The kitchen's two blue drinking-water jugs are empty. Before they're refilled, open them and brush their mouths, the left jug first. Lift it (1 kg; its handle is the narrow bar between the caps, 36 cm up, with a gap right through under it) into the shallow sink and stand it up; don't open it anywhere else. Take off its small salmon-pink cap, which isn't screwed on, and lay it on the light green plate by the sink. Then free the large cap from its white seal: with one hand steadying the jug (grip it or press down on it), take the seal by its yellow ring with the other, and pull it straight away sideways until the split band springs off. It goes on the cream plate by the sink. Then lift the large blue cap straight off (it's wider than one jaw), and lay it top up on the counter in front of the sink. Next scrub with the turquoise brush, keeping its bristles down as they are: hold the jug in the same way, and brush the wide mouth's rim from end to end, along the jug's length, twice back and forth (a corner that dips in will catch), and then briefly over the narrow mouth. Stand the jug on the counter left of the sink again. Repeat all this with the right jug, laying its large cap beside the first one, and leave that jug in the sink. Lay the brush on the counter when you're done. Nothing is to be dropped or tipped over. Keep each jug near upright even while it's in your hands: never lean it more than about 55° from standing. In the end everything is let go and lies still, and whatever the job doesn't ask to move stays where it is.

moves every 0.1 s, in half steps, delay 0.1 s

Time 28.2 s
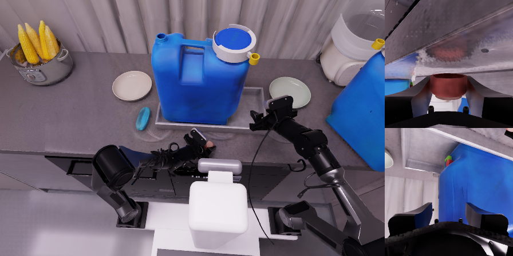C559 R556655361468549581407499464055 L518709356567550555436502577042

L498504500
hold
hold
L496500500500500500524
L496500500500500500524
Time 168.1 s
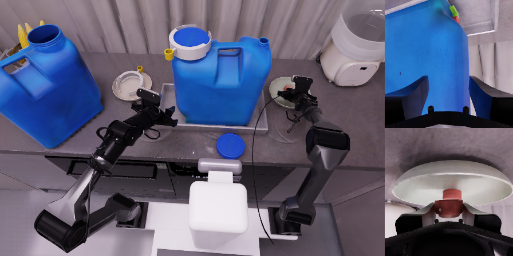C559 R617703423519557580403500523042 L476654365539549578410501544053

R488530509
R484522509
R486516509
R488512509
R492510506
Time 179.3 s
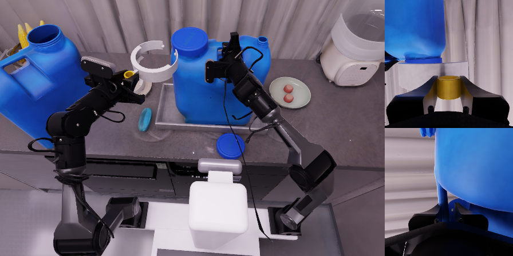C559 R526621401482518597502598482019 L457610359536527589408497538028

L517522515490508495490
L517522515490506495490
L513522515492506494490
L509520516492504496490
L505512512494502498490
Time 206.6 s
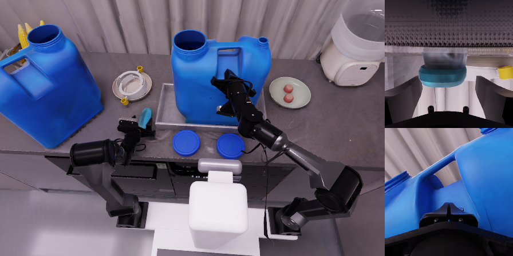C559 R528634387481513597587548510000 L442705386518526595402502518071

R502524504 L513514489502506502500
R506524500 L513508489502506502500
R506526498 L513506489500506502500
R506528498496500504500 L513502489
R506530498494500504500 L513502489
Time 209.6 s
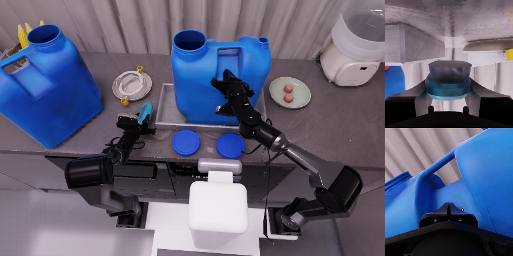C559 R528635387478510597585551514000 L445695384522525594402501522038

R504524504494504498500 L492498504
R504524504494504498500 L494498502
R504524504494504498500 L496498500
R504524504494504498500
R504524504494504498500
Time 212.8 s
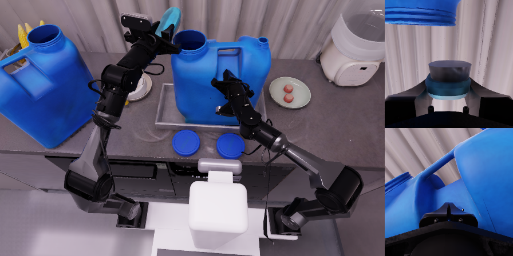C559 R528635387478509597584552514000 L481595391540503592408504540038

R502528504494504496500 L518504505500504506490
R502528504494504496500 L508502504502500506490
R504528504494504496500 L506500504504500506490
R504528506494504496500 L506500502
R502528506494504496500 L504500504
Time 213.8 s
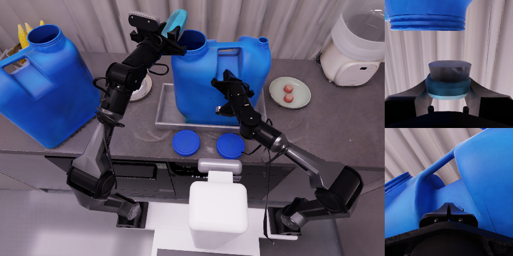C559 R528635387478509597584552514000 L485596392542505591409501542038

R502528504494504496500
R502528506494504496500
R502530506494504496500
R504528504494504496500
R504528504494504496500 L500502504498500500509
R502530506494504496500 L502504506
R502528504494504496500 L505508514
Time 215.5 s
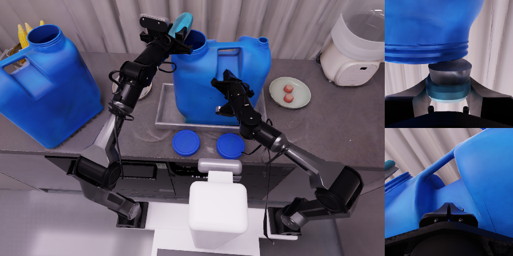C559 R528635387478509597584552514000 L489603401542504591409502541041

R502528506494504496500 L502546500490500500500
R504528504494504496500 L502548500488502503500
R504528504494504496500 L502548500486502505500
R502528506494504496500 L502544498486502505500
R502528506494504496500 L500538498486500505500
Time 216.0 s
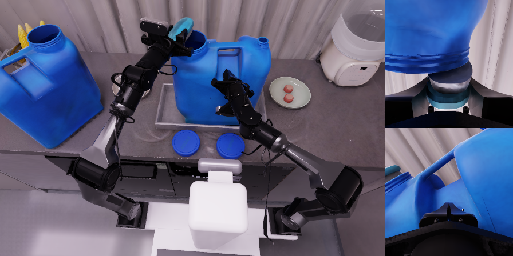C559 R528635387478509597584552514000 L489605401542501591409503542042

R504528504494504496500 L500538498486500505500
R502528504494504496500 L500538498486500505500
R502528506494504496500 L500530498486500505500
R504528506494504496500 L500520498488500505500
R504528506494504496500 L500508500488500505500
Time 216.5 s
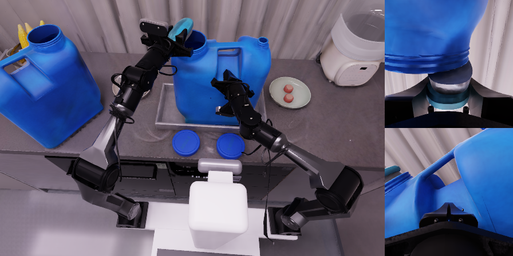C559 R528635387478509597584552514000 L489605401542501591409504542041

R502528506494504496500 L500496500488502505500
R502528506494502496500 L500492500490502502500
R502528506494502496500 L500490502494500502500
R502528506494504496500 L500490502
R502528506494504496500 L500490502
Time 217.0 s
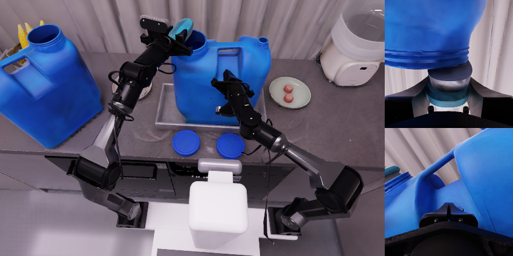C559 R528635387478509597584552514000 L489605400542508590409503542041

R504528506494504496500 L500490502
R502528506494502496500 L500492502
R502528506494502496500 L500492502
R502528506494504496500 L500490502
R502528506494504496500 L500490500
R502528506494502496500 L500492500
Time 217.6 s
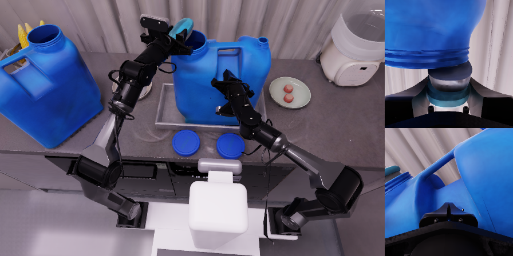C559 R528635387478509597584552514000 L489605401542509590409504542041

R502528506494502496500 L500492498
R502528506494504496500 L500492498
R502528506494504496500 L500492498
R502528506494504496500 L500492498
R502528506494502496500 L500494498
R502528506494502496500 L492504492500500496490
R502528506494504496500 L483516487498498492490
R502528506494504496500 L471524477497496488460
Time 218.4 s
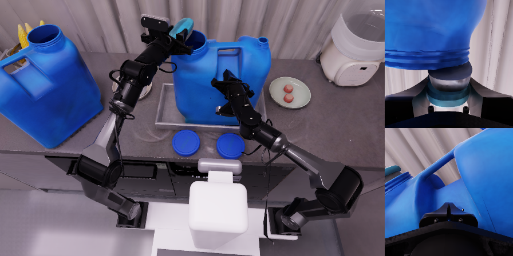C559 R528635387478509597584552514000 L489605401542509590409504542041

R502528506494502496500 L460532470495494484460
R502528506494502496500 L461536474493496484461
R502528506494504496500 L465540480491496486490
R502528506494504496500 L483540485494498494490
R502528506494504496500 L499540486498502502490
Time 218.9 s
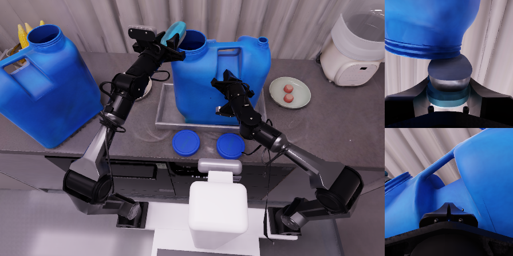C559 R528635387478509597584552514000 L482605394540501592409514540040

R502528506494504496500 L539534476505510512490
R502528506494504496500 L578528464511520519490
R502528506494504496500 L616520460510528532490
R504528506494504496500 L635514467506528542490
R502528506494502496500 L610518493488522543490
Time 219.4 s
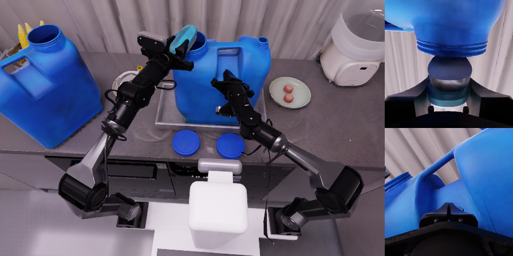C559 R528635387478509597584552514000 L494604387550497587413502550038

R502528506494504496500 L577522514476514539490
R502528506494504496500 L537526524473506527490
R502528506494504496500 L517526521477502519490
R502528506494502496500 L508542506490502508490
R502528506494504496500 L504556494500502504490
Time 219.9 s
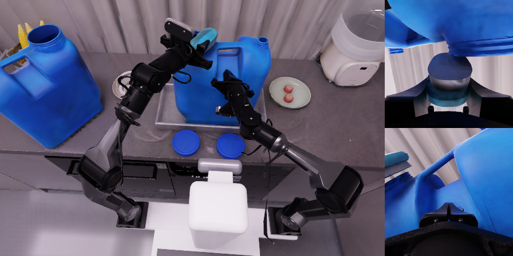C559 R528635387478509597584552514000 L506604388556514582418491557039

R502528506494504496500 L476548495507496490490
R504528506494504496500 L450540499509490478490
R502528506494502496500 L405538515499480470490
R502528506494502496500 L367534531488470465490
R502528506494504496500 L376536550477470473490
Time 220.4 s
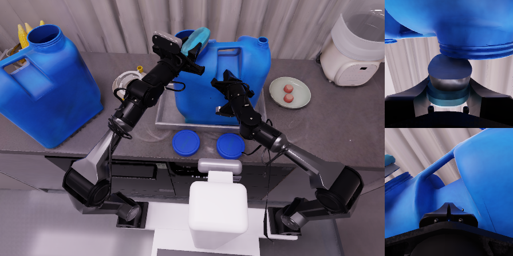C559 R528635387478509597584552514000 L497604386552498585415498552039

R502528506494504496500 L403538561471476481490
R504526506494504496500 L448538549473486489490
R504526506494504496500 L476536537480492497490
R504526506494504496500 L508534506492502502490
R504526506494504496500 L527532483502508508490
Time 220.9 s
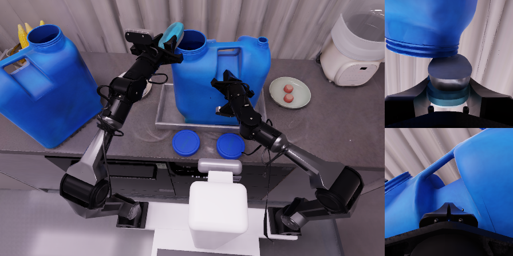C559 R528635386478509597585551514000 L481605393540500592409514540039

R502526506494504498500 L575526468511518519490
R504526506494504498500 L618520460511528529490
R504526506494504498500 L629514470504528538490
R504526506494504498500 L619510484496522544490
R504526506494504498500 L581520510482514539490
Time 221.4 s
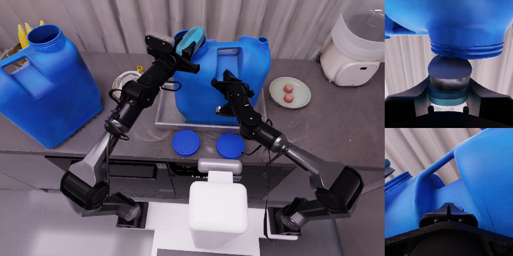C559 R528635386478509597585551514000 L501604385554501584416495554038

R504526506494504496500 L547532528470506532490
R502526506494504496500 L519528523477502519490
R502526506494504498500 L507530512487502513490
R504526506494504498500 L494542498500500502490
R504526506494504498500 L486552491510498494490
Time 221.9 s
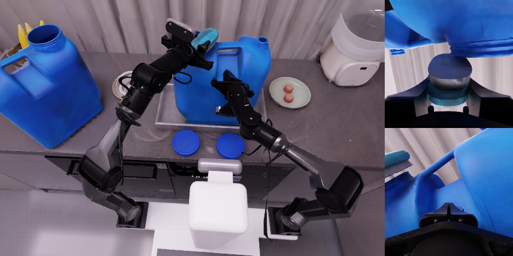C559 R528635386478509597585551514000 L506604387556513582419490557038

R504526506494504498500 L446540499509490478490
R504526506494504498500 L408530511504482468490
R504526506494504498500 L382532534488474467490
R504526506494504498500 L368536551478468469490
R504528506494504496500 L401538557473474479490
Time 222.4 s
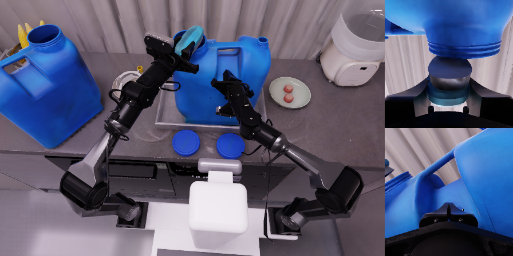C559 R528635386478509597585551514000 L490604388547497588412504547039

R504526506494504496500 L435540559471482487490
R504526506494504498500 L474540535480492497490
R504526506494504498500 L497540512488500501490
R504526506494504498500 L531532484500508508490
R504526506494504498500 L558528467509516516490
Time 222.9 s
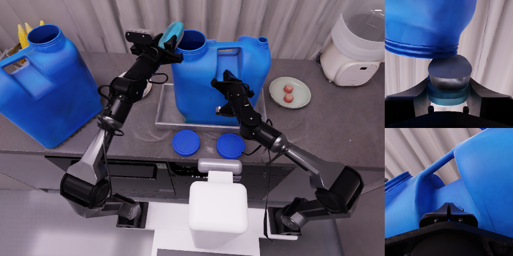C559 R528635386478509597585551514000 L482605393540500592409513540039

R504526506494504498500 L606520461509524528490
R504526506494504498500 L634512465510530538490
R504526506494504496500 L619516486494526540490
R504526506494504496500 L592518505482518541490
R504526506494504498500 L549520518476508531490
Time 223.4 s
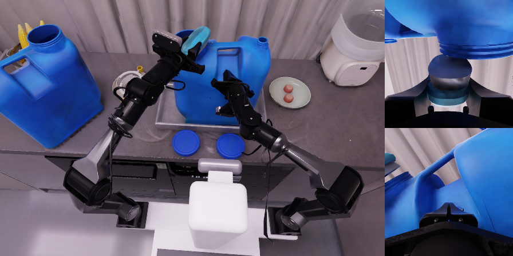C559 R528635386478509597585551514000 L502604386555503583417495555039

R504526506494504498500 L523522523475502523490
R504526506494504498500 L503510512481498511490
R504526506494504498500 L496502500486498505490
R504526506494504498500 L485484487488498497490
R504526506494504498500 L479464477488496491490
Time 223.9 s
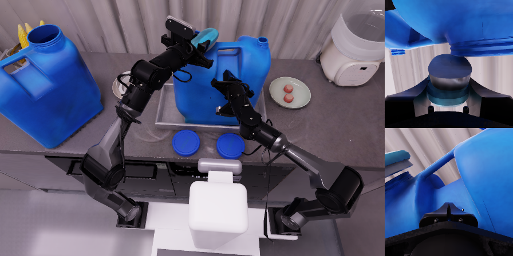C559 R528635386478509597585551514000 L506604388556518581419493558039

R504526506494504498500 L481464477488496491490
R504526506494504496500 L481468481492496490490
R504526506494504496500 L490486491494498496490
R504526506494504498500
R504526506494504498500 L500504502
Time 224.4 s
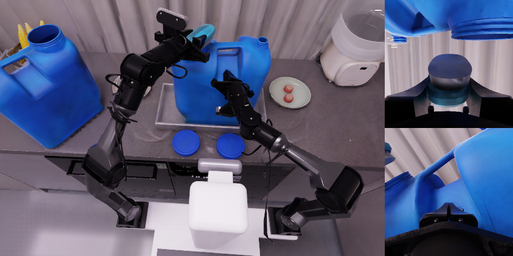C559 R528635386478509597585551514000 L503597384555520581417501556039

R504526506494504498500 L500504502
R504526506494504498500
R504526506494504498500
R504526506494504498500
R504526506494504498500
R504526506494504496500
R504526506494504496500
R504526506494504498500
R504526506494504498500
R504526506494504498500
R504526506494504498500 L510500503502502498490
R504526506494504498500 L522500507504504496490
R504526506494504498500 L549500512508508494490
R504526506494504498500 L571498516512510491490
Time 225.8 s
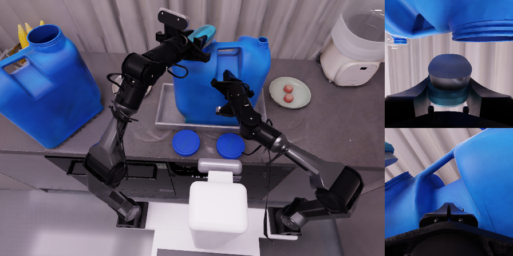C559 R528635386478509597585551514000 L505598384556520580418501557039

R504526506494504496500 L601496523515516487490
R504526506494504496500 L619490524519518483490
R504526506494504498500 L627484522523520481490
R504526506494504498500 L629482514525520479490
R502526506494504498500 L608482507521518481490
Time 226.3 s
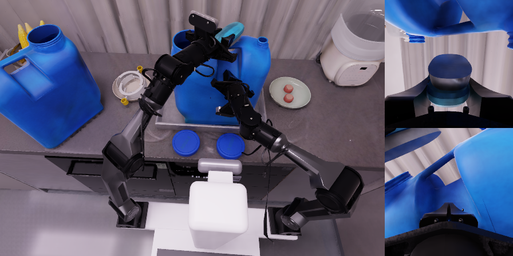C559 R528635386478509597585551514000 L527601391565510575424502565039

R504526506494504498500 L588480500519516483490
R504526506494504498500 L556476493515512485490
R504526506494504498500 L534468490513508487490
R504526506494504498500 L511462485511504489490
R504526506494504496500 L497456482512502491490
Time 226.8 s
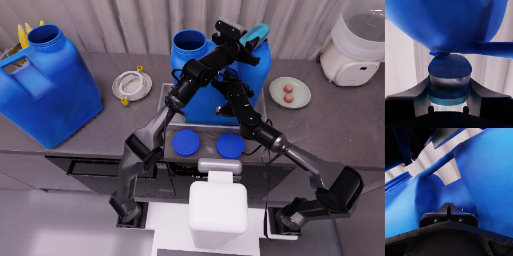C559 R528635386478509597585551514000 L545606394571502570430502571039

R502528506494504496500 L489454481510502492490
R504526506494504498500 L487454481510502492490
R504526506494504498500 L487456481510502492490
R504526506494504498500 L487458481508502494490
R504526506494504498500 L487464483506500494490
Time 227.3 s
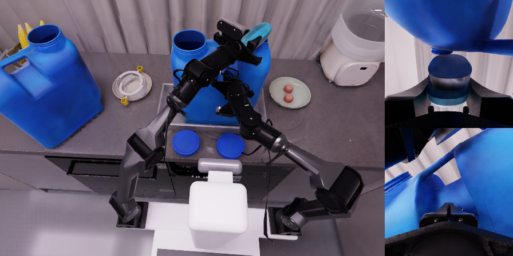C559 R528635386478509597585551514000 L546605394572500569431501572039

R504526506494504498500 L489472485504500496490
R504526506494504498500 L492480490
R504526506494504498500 L496490496
R504526506494504496500
R504526506494504496500
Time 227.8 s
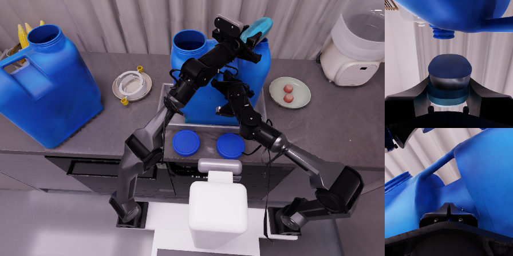C559 R528635386478509597585551514000 L544600392572496569431501572039

R504526506494504498500 L500506502
R504526506494504498500 L500506502
R504526506494504498500 L502506502
R504526506494504498500 L502506502
R504526506494504498500 L502506502
R504526506494504498500 L502506502
R504526506494504498500 L502506502
R504526506494504496500 L502506502
R504526506494504496500 L502520504498500502490
R504526506494504498500 L502534506496500504490
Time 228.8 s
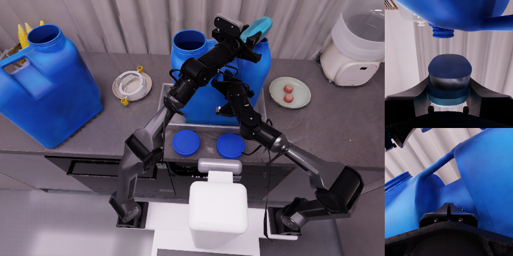C559 R528635386478509597585551514000 L544600392572496569431501572039

R502526506494504498500 L500540508496500504490
R504526506494504498500 L496532506498498502490
R504526506494504498500 L492520502500498500490
R504526506494504498500 L492522504
R504526506494504498500 L498520502
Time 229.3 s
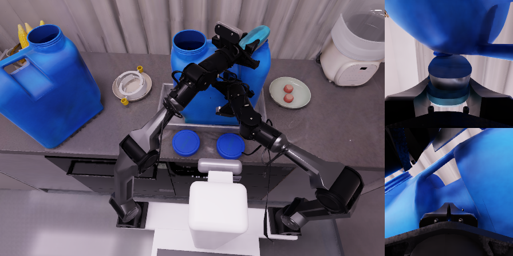C559 R528635386478509597585551514000 L544607392572500569431502572039

R504526506494504498500 L504520500498500504490
R504526506494504496500 L514520491498504504490
R504526506494504496500 L525518481498506504490
R502526506494504498500 L531520474498508504490
R504526506494504498500 L533520472496510504490
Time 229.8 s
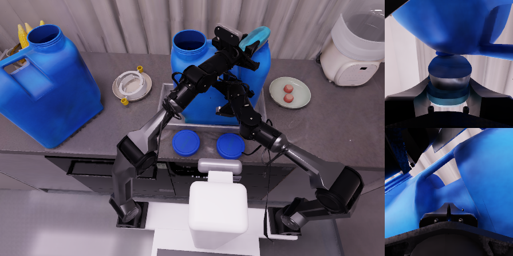C559 R528635386478509597585551514000 L546607390573499568432501573039

R504526506494504498500 L521520485496506504490
R504526506494504498500 L512520495496502504490
R504526506494504498500 L499518510
R504526506494504498500 L489518521496496504490
R504526506494504496500 L481518529496494504490
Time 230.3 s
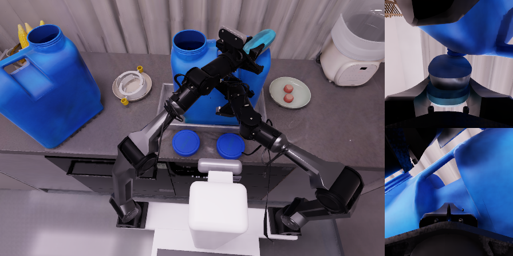C559 R528635386478509597585551514000 L547607388574499567433501574039

R504526506494504496500 L476518533496492504490
R504526506494504498500 L478520533496492504490
R502526506494504498500 L483518527496494504490
R504526506494504498500 L499518510
R504526506494504498500 L510518500498502504490
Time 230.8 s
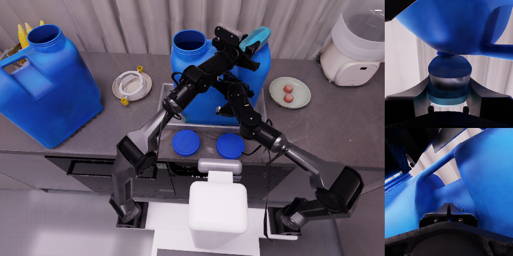C559 R528635386478509597585551514000 L544607391572499569431502572039

R504526506494504498500 L519518489498504504490
R504526506494504498500 L527518481498506504490
R504526506494504498500 L529518479498508504490
R504526506494504496500 L527518481498506504490
R502526506494504496500 L515514489498504504490
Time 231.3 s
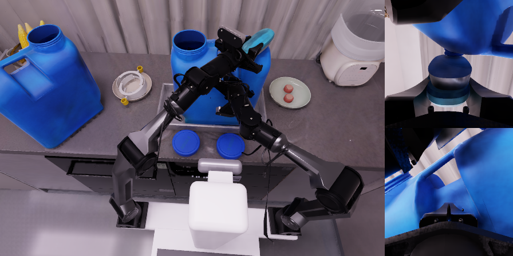C559 R528635386478509597585551514000 L547607388574499567433501574039

R504526506494504498500 L508508494
R504526506494504498500 L500496494500502502490
R504526506494504498500 L494482490
R504526506494504498500 L489470487502502498490
R504526506494504498500 L485458483
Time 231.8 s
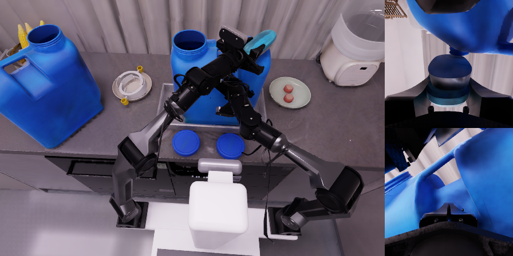C559 R528635386478509597585551514000 L547606386575500566434501575039

R504526506494504498500 L483458483504500496490
R504526506494504498500 L481458483
R504526506494504498500 L485468487
R504526506494504496500 L489474489502500498490
R502526506494504496500 L492484492
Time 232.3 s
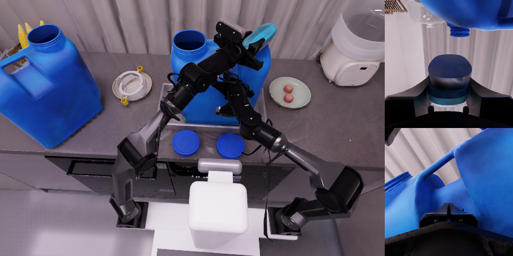C559 R528635386478509597585551514000 L545599384575498566434501575039

R502526506494504498500 L496490494
R504526506494504498500 L498492496
R504526506494504498500 L498494498
R504526506494504498500 L498494498
R504526506494504498500 L498496498
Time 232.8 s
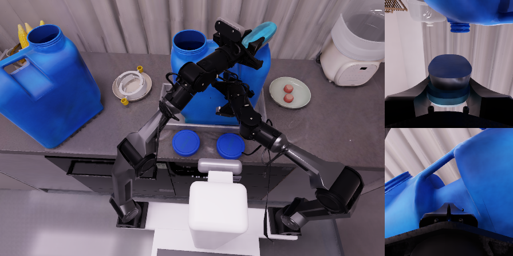C559 R528635386478509597585551514000 L544598383575497566434501575039

R504526506494504498500 L498496498
R504526506494504498500 L498496498
R502526506494504496500
R504526506494504496500
R504526506494504498500
R504526506494504498500
R504526506494504498500
R504526506494504498500
R504526506494504498500 L490498504500498500490
R504526506494504498500 L480494509502496498490
R504526506494504498500 L457490518502490498490
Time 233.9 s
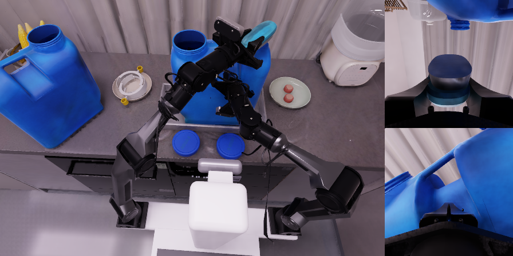C559 R528635386478509597585551514000 L544597383575497566434501575039

R502526506494504496500 L437486525500486498490
R504526506494504496500 L408480535500480498490
R504526506494504498500 L388476540500474498490
R502526506494504498500 L366480541500468498490
R504526506494504498500 L352486541500466498490
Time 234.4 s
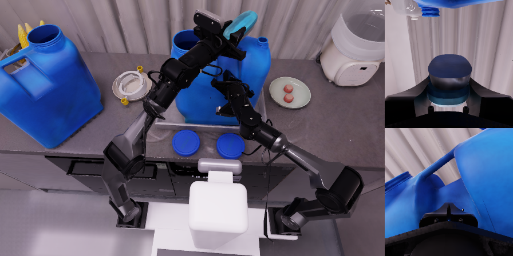C559 R528635386478509597585551514000 L528592387567494574426501567039

R504520506494504498500 L342498542500462498490
R504514506494504498500 L340504540500460498490
R504502508496504498500 L342522538498460498490
R504490508 L344536536498460500490
R504478508 L351558533496460502490
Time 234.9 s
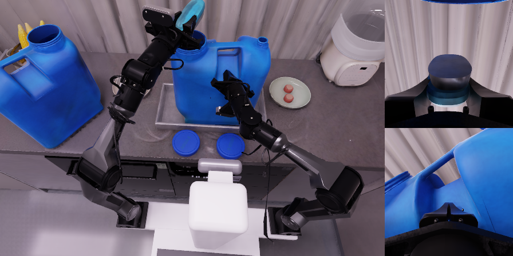C559 R528635386478511597585551514000 L493589392544492589410502544039

R504466506 L359574533496462504490
R504456506 L372596534494466506490
R504448504 L382612534492468506490
R504446502 L398630533490474508490
R506442498508500504500 L409642531488478509490
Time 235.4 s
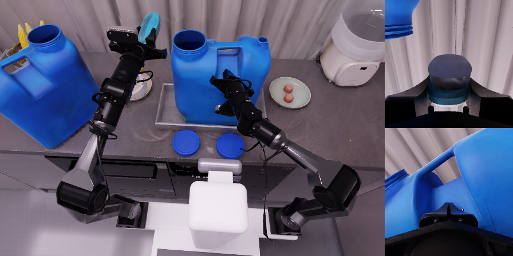C559 R528635387480517597586550509000 L463602394520493598402501521038

R506442498510500503500 L425656528487486511490
R506442498510500505500 L437666525484490509490
R506442496512500505500 L449676521480494509490
R506442496512498505500 L459680514478498507490
R506442496512498505500 L468686506476502505490
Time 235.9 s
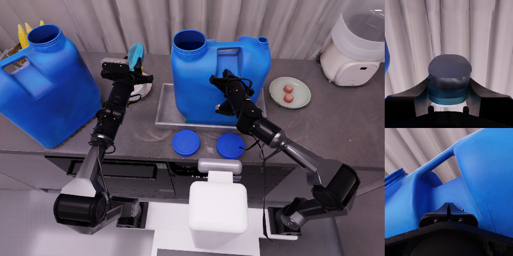C559 R528635388481518596587549508000 L448631394511502599401496511038

R506442496512498505500 L474688497474506503490
R506446496512500505500 L481688489474508499490
R504456494510500505500 L487688483472508497490
R502470494506498504500 L491680478472508495490
R502478494 L493670474472506493490
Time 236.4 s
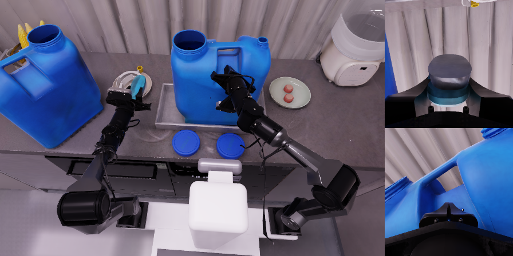C559 R528631388481515597586550509000 L444662389515514598401495516038

R500486496 L495644474476506493490
R500494498 L495622476480504493490
L495596484482502495490
L494578490484500495490
R496500500 L492560496486498497490
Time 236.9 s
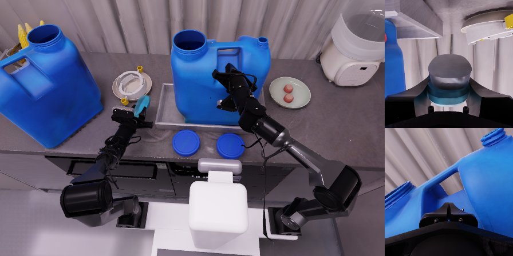C559 R529628388481513597585551510000 L445682383521522595402499522039

R496502500 L492550500488496497490
L492544504488496497490
L490544504488496497490
L488544505488494495490
L488542505488494495490
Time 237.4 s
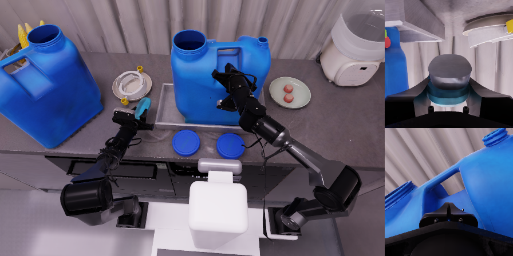C559 R529628388480513597585551511000 L445684382522523595403499523039

L490534502490496497490
L494520502494498498490
L496510502
L500504500
hold
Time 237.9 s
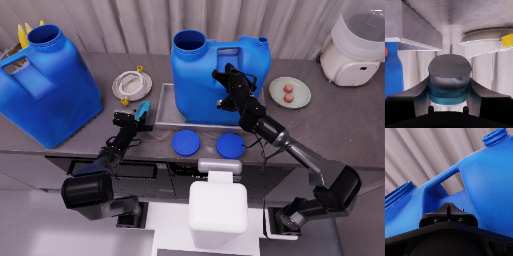C559 R529628388480513597585551511000 L444688383520527594402501521039

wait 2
R502502492 L502506500
R501502484 L502512500
R504500464 L502524500
R507500446500502498500 L502534500500500500490
R514496427 L502546500
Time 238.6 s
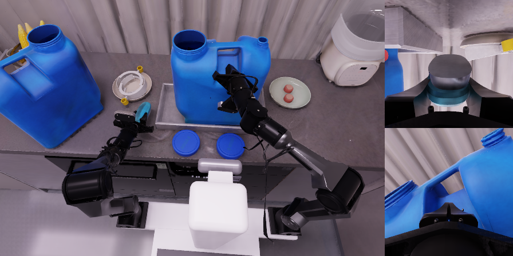C559 R529628385479513597585551511000 L444691383520527594402501521039

R520494419 L502552500
R522494425 L502550500
R523496433 L500546500
R518502453 L500538502
R512506467500504496500 L500530500
